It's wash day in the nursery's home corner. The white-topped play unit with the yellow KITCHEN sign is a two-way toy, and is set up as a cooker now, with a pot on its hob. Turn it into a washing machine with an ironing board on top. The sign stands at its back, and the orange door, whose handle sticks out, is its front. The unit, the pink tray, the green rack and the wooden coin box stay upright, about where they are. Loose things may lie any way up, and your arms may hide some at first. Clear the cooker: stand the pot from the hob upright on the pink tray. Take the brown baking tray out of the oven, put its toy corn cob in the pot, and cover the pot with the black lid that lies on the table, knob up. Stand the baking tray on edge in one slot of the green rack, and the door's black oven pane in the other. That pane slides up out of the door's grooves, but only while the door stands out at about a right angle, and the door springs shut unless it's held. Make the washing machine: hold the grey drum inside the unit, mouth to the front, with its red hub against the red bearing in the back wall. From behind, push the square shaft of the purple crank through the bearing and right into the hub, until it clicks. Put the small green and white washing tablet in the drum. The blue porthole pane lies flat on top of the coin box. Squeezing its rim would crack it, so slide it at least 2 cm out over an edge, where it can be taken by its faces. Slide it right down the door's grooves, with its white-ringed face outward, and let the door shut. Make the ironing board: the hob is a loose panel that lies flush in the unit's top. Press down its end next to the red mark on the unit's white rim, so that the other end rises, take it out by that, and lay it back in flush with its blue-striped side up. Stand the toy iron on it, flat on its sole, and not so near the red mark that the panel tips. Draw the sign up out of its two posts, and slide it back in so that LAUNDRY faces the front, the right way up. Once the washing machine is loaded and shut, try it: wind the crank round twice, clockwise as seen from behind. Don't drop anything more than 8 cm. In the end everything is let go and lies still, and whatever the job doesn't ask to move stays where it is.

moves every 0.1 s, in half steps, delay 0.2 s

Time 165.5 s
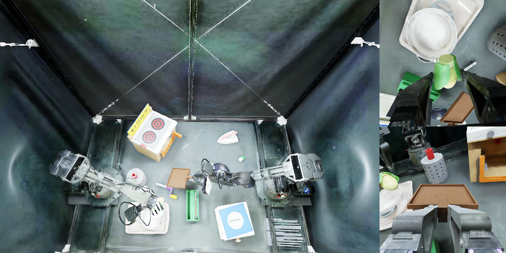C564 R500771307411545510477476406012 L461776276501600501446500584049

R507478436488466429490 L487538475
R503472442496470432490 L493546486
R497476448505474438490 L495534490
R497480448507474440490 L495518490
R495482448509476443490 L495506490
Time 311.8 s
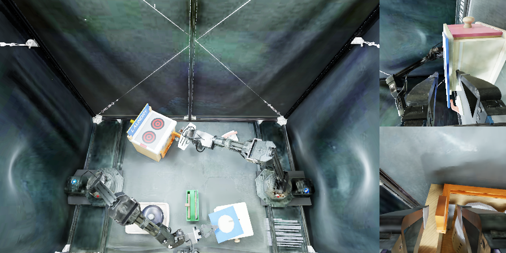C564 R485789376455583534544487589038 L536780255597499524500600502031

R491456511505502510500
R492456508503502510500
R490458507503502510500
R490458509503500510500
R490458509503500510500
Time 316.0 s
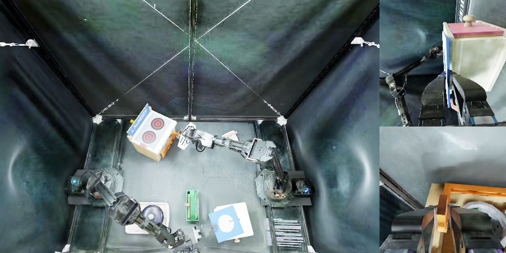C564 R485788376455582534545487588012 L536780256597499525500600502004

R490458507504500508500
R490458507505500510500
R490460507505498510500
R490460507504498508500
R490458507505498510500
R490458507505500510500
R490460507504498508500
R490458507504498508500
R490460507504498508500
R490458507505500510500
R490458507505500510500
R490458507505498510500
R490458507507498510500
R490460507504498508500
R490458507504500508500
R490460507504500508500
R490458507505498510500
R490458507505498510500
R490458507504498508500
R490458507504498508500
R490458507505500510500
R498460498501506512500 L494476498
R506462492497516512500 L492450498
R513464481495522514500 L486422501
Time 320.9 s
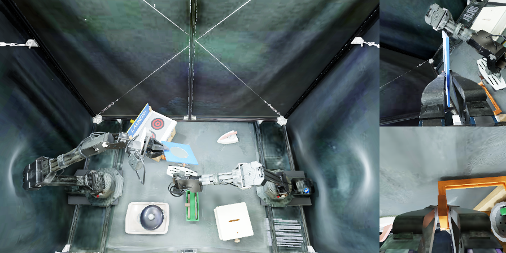C564 R496788331511580560596508473011 L482702323588548497460569439004

R466468470501526520506 L508576544481480565497
R464466470503526520500 L508576540483480565497
R465466474503526520500 L511580527487482565497
R465466474503524518500 L513584517489484567497
R469466482501516518500 L516586505491484567497
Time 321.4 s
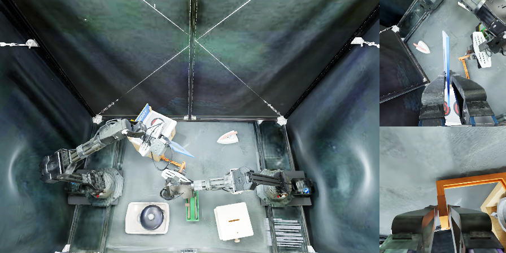C564 R492788324519578559588513454012 L481716334555583502446537424004

R478468491501508516500 L516586497493484566497
R484468497501502514500 L516588491497486566498
R484466499499500514500 L513588487499488564497
R484468499501500514500 L505580488501492548497
R484468499501500514500 L498570494500496534497
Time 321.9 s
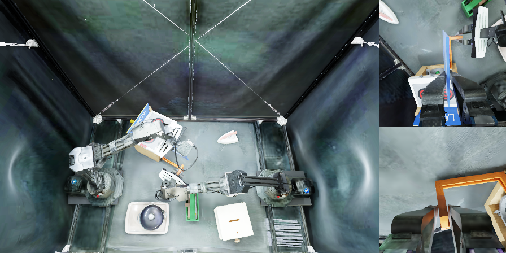C564 R490788322522578558584515448013 L484734335509600503446508416004

R484468499501500514500 L490558501499498518497
R484468499501500514500 L482556503499500512498
R484468499501500514500 L482550503496500506497
R484466499499500514500 L482538503
R484466499499500514500 L484520503
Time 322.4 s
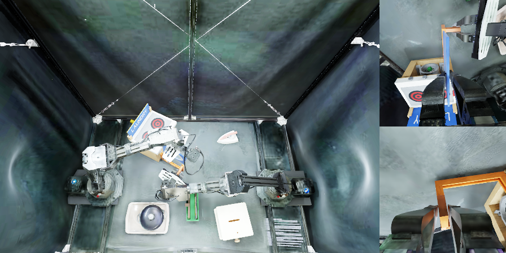C564 R490788322522578558584515448013 L483746335495600504447501415004

R486468501499500514500 L488508503
R486468501501500512500 L490502501
R488470501501500512500 L492502500
R488468501501500512500 L492500498
R488468503501500512500 L492500498
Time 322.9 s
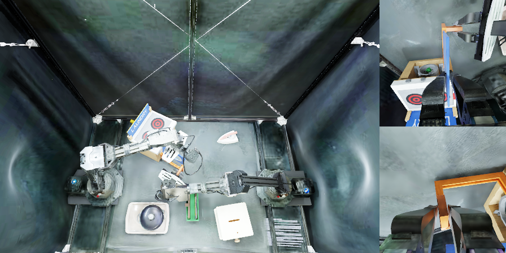C564 R490788321521578558584516448013 L482749335495600504448501415004

R488468501499500512500 L492500500
R488468503501500512500 L492500500
R486468501501500512500 L492502498
R488470501499500512500 L492502498
R488468501499500512500 L492500500
R488468503501500512500 L492500500
R488468501501500512500 L492500500
R488468501499500512500 L492502500
R488470501499500512500 L492500500
R488468503501500512500 L494502498
R488468501499500512500 L494502498
R488468501499500512500 L494500498
R490468501499500510500 L494500498
R488468501501500512500 L494500498
R488468503501500512500 L494500498
R488470501499500510500 L494500498
R488468501499500512500 L494502498
R490470501499500510500 L496500500
R488468501501500510500
R488468501501500510500
R490468503501500510500
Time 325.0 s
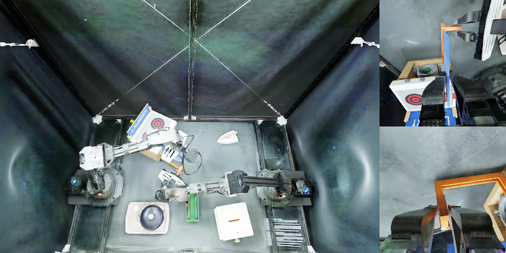C564 R490788321521578558584516448013 L481749335495600503448500415004

R490468503501500510500
R490468503501500510500
R490468503501500510500 L498506500
R490468503501500510500 L496512502
R490468503501500510500 L498512500
R490470503501500510500 L498512502502500500497
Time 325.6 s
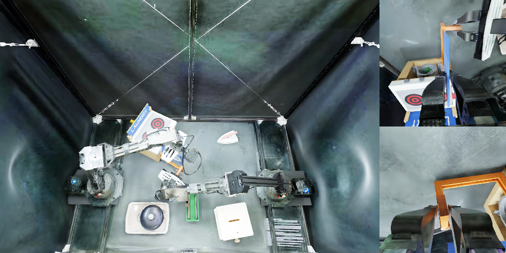C564 R490788321521578558584516448013 L481749335494600503448499415004

R490470503501500510500 L498512502
R490470503501500510500 L498510500
R490470503501500510500 L498510500
R490470503501500510500 L498512502502502500497
R490470503501500510500 L498510502
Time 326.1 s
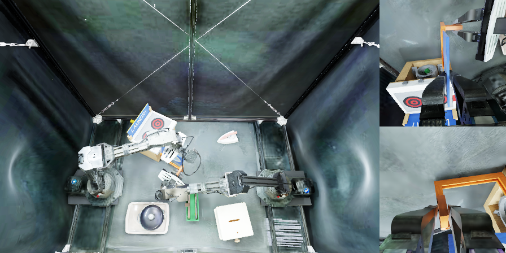C564 R490788321521578558584516448013 L480752336494600503448500415004

R492472502500498508500 L500506502
R496472504500500508500 L500502500
R496474504500500506500
R500474506
R502474506
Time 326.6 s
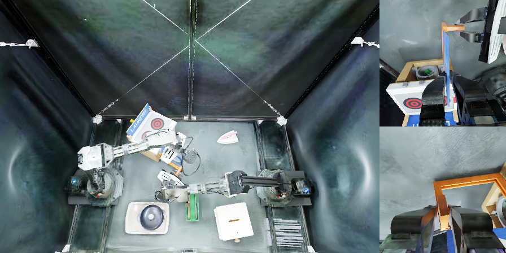C564 R488788321519579558584518449013 L480753336494600504447500415004

R502474506
R502474506
R502472506
R502474504
R502474506
R502474504
R502472506
R502472504
R502474506
R502480504 L498500498
R502486502 L496498496
R502486502 L496500496
R502492502 L494498496
R502498500 L494500496500502500497
R504500500 L494498496
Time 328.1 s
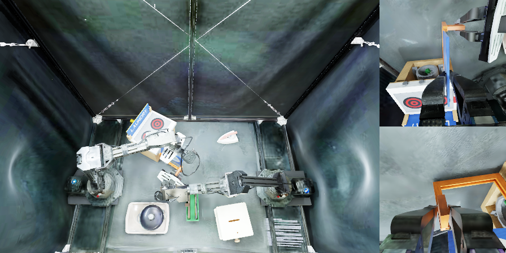C564 R488788321518579558584519449014 L479753336494600504447500415004

R504500504
R504500502
R504500502
R504500502
R504500502
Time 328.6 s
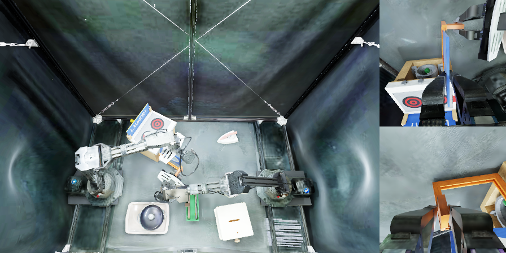C564 R488788320517579558584520449014 L478753335494600504446500416004

R504498502
R504500502
R504500502
R504498502
R504498502
R504498502
R504498502
R504500502
hold
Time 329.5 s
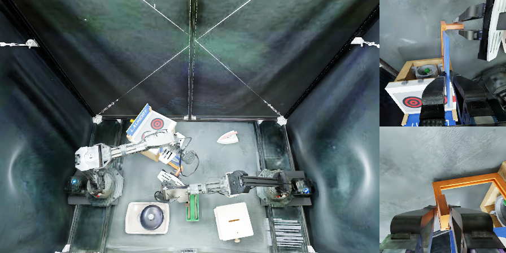C564 R488788321517579559584520449014 L478753335494600504446500416004

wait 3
L500504498
L500508498498502498497
L502510496
L502510498
L504512498
L504514498
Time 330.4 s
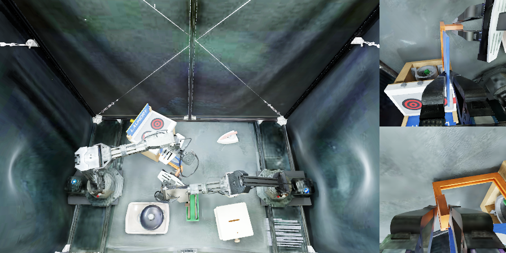C564 R488788321517579559583520449014 L478755335494600504446500416004

L502514498498500496497
L500516500498500494497
L498510502498500494497
L496510502496500492497
L494512502493500490497
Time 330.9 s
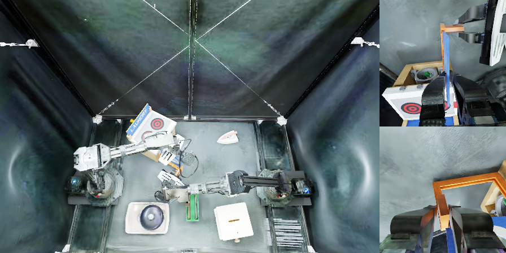C564 R488788321517579559583520448014 L478757335496600504445501416004

L494512502492498492497
L494514504492500492497
L492516506494500492497
L492514506494498492497
L494514504494498494497
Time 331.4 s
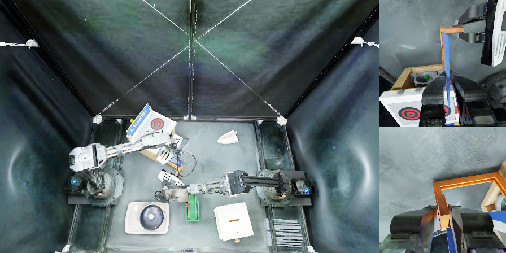C564 R488788321517579559583520448014 L477760335503600500445501417004

L492514506494498494497
L494512504496498494497
L494514504
L496516504
L496516504
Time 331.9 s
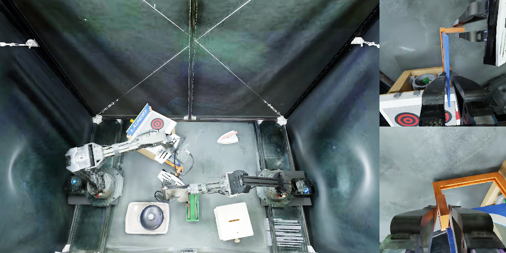C564 R488788321517579559583520448014 L476762336507600498445502417004

L498516504
L498518504
L498518502
L498518502
L498520502
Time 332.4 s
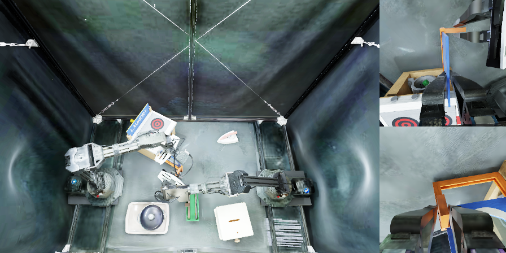C564 R488788321517579559583520448014 L476765336507600497445502416004

L498520504
L498520502
L498522502
L500522502
L500524502
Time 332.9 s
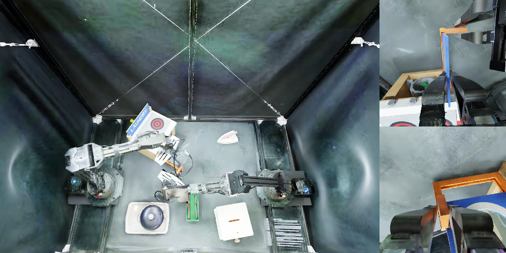C564 R488788321517579559583520448014 L476768336508600498445502416004

L500526502
L500526502
L498528502
L498530502
L500530500
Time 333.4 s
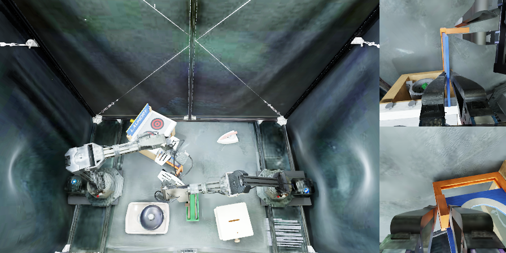C564 R488788321517579559583520448014 L476770336508600498445503416004

L500530500
L500532500
L500528500
L498528500
L500528500
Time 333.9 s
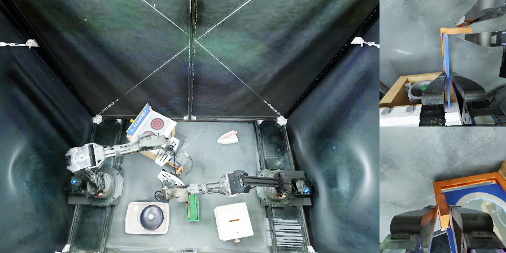C564 R488788321517579559583520448014 L476774336508600498445503416004

L500528500
L500530500
L498530500
L500528500
L498524500
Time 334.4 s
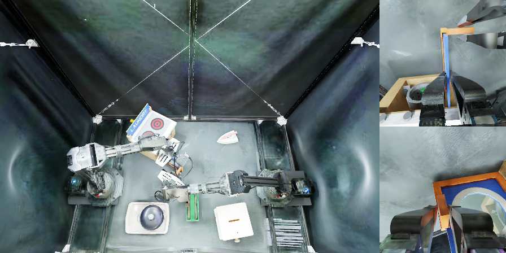C564 R488788321517579559583520448014 L476777337508600498445503416004

L498518500
L498516500
L498518500
L500516500
L500516500
L500516500
L498518500
L500516500
L498516500
L500516500
L500512500498500504514
L500510500498500504509
L498508500498500504518
L500504500498500502511
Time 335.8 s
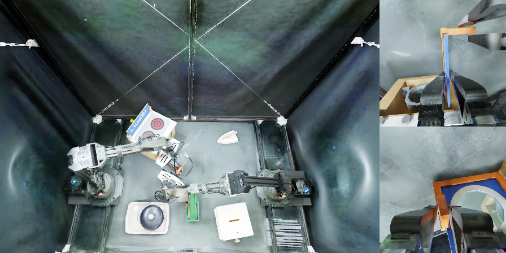C564 R488788321517579559583520448014 L475778337508600498445502416013

L502486500498500502507
L504468502
R500500500500500500514 L506436504
R498498498500500500505 L504412506
R498500500500500500512 L473402523502520498495
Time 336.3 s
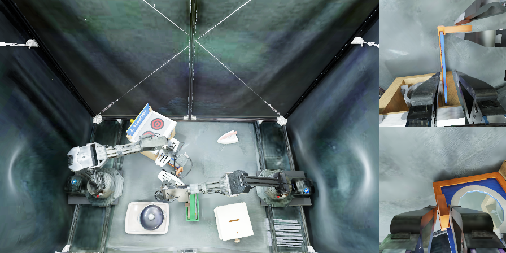C564 R488788321517579559583520448015 L474775336505600497445500417023

R500510498498498498507 L442404541504538500495
R498510498498498500517 L413418559504550502488
R498512498498498498512 L402432571504554502490
R505494484500500496507 L394456572506558504485
R508474468 L388478570506558506490
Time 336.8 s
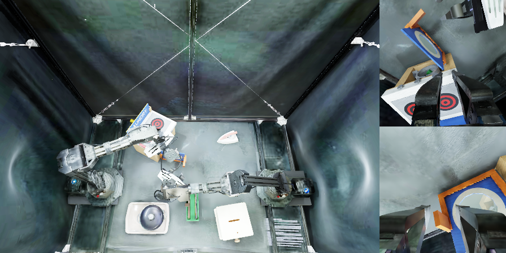C564 R488786321516579559582522448039 L462755344504600498420502440010

R510450469 L403512559504548508500
R511436475 L418534548502538506500
R510432497498492502500 L453556528500520506500
R511434519498490504500 L479562517498506502500
R508450540503482512500 L494548506
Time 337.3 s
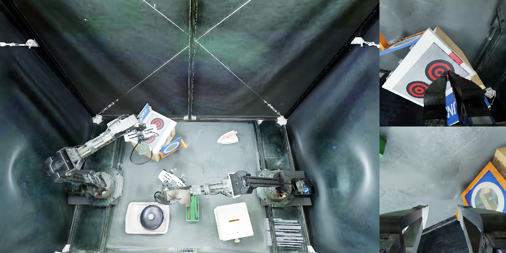C564 R491773318516579559582523447040 L443755355501600503404502473000

R505470552505476518500 L496528504
R501480566505470524500 L496516504
R502482572505468528500 L496512504
R502484582508464534495 L496510504
R503484588508460538495 L496510504
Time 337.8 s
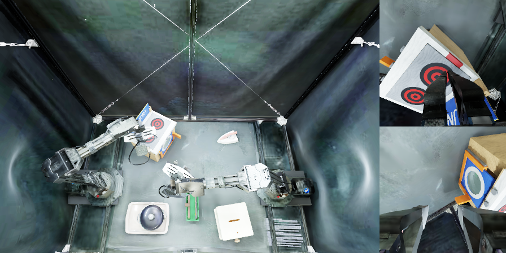C564 R491760328491578562584540463040 L443760355502600503403502475000

R501484596510456542490 L496510504
R501488600510452544492 L496510504
R499496600510450546491 L496510504
R499502600510450546495 L496510504
R497508592510450546494 L498508502
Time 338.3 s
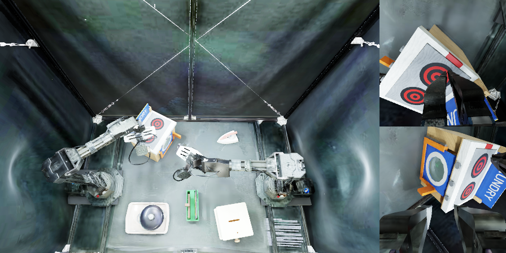C564 R492749349444560557570571493027 L443760356502600503403502474000

R492512585508448546500 L500506502
R498524584508452542500 L500504502
R505538590506456540500 L500506500
R502552578502464530500 L500504500
R501560566499470522500 L500504500
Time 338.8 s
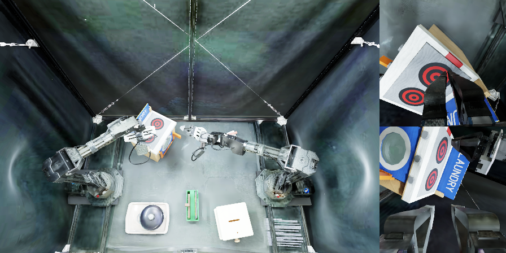C564 R492742369410526534535591523022 L443761356501600502404502474000

R496558536497482510500
R491548517494492502500 L500504502
R486540507494496498500 L500504502
R488540507494498498500
R488542507492500498500
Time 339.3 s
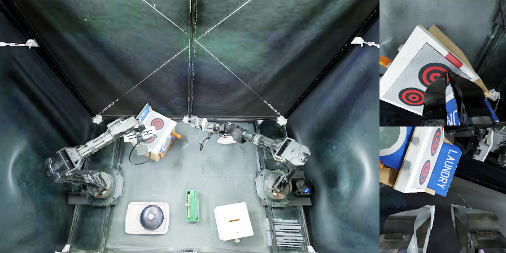C564 R493744377404515523521593529022 L443761356501600502404501474000

R490542509492500496500
R490544509492500496500
R490544509492500496500
R490544509492500496500
R490544509492502496500
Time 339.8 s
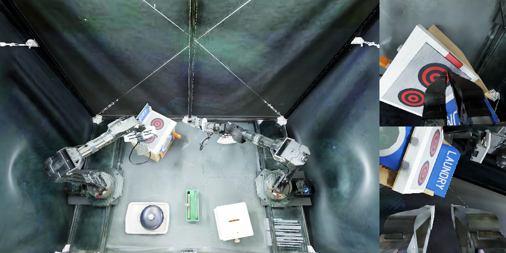C564 R493744377404514522521593529022 L443761356501600501404501473000

R490544509492502496500
R490544509492500496500
R490544509492500496500
R490546509492500496500
R488546507492500496500
R490546509492500496500
R490542509492500496500
R490544509492500496500
R488542507492500496500
R490544507492500496500
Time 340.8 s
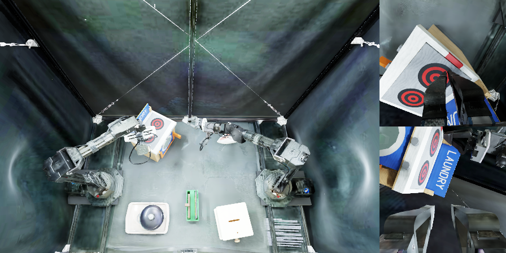C564 R493744377404514522521593529022 L443761356501600501404501473000

R490544507492500496500
R490544509492500496500
R490542509492500496500
R490544507492500496500
R490544509492502496500
R481556511490502497500 L500504498
R471570514488502497500 L500508500
R463582514488500495500 L500514498
R458582510488500495500 L498518496
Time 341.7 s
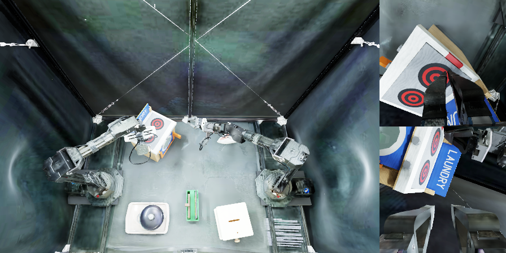C564 R492746378404515523521594528022 L443761356501600502404501473000

R458578510488500497500 L496520496
R458576510488500497500 L496522496
R456568510490500497500 L496522494
R456560510492500496500 L496522494
R454552510494500496500 L496522496
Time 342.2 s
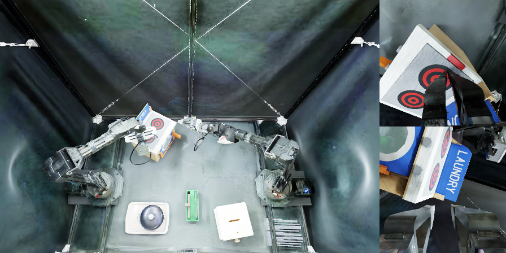C564 R485754380404517523522595524022 L443764356502600502404502473000

R454550508494500496500 L496522494
R464548508494500496500 L496520494
R478546503492500496500 L498514494
R486544501492500498500 L496512496
R492536502494500498500 L496510496
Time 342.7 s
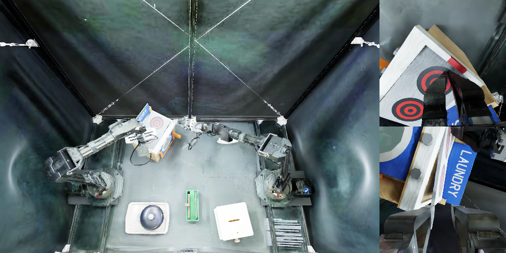C564 R479756381404517523522594524022 L443766356502600502404502473000

R494528500 L498510494
R494522498498498498500 L496510496
R494524498 L496510496
R494516498 L496510496
R496510498498500500500 L496510496
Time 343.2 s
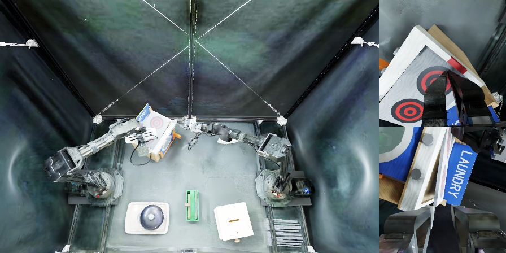C564 R479756381404517523523594525022 L443766356502600502404502473000

R496506498500500500500 L496510496
R496508498 L496508496
R496516498 L498506496
R494522498
R494524498
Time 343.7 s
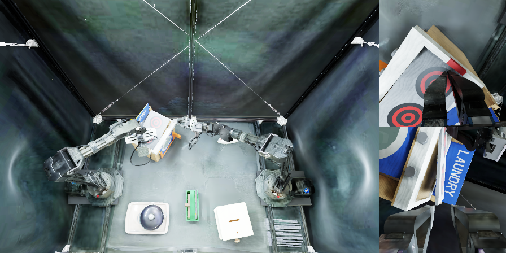C564 R480753381404516523522594527022 L443767356501600502404502473000

R494526500 L500502496
R494526500
R494526498 L498504498
R494526500 L500502496
R494526500 L500502496
R494526498
R494526500
R494526498
R494526498
R494524498
R494526500 L498504498
R494526500
R494528498
R494528498
R494528500
R494526500 L500502496
R494528500
R494526500
R494526500 L498504498
R494528500 L500502496
R494528500
R494526498 L498504498
R490542503492500498500
R486556507488500499500 L500502496
R478566507486500499500 L500502496
R474570507486500499500
R468560510488502499500
R464554508492500496500
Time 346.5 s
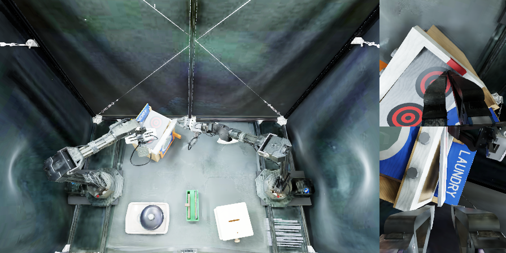C564 R478756382404516523522594525022 L443767356501600502404502473000

R458550504492500496500
R458550506492500496500
R468550504492500496500 L498504498
R472548501494498496500
R472548501494498498500
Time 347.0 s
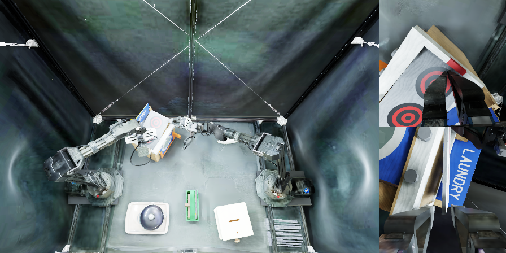C564 R472757383404517523522595524022 L443767356501600502404502473000

R478548501494500498500 L500504496
R484546499492500496500 L500502496
R488542499494500496500
R490544499494500496500
R490544501494500496500
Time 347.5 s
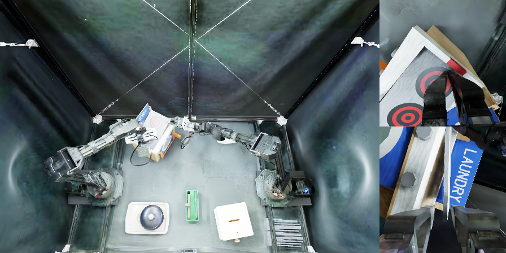C564 R470758383404517523522595524022 L443767356501600502404502473000

R490542501494500496479
R490542499494498498479
R490544499492498498491 L498504498
R492548498492500496494 L500504498
R492546498494500496494
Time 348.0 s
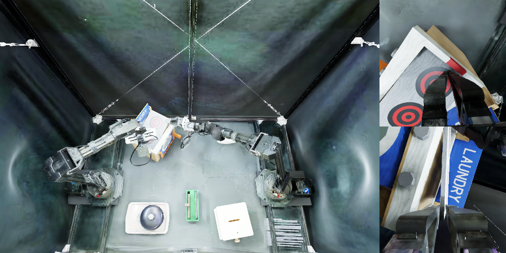C564 R470757383404516523521595524007 L443767356501600502404502473000

R492548500492500496494
R492542500494500496494
R492536498494500496494
R494528498496500496494
R496524498
R496524496
R496526496
R496526498
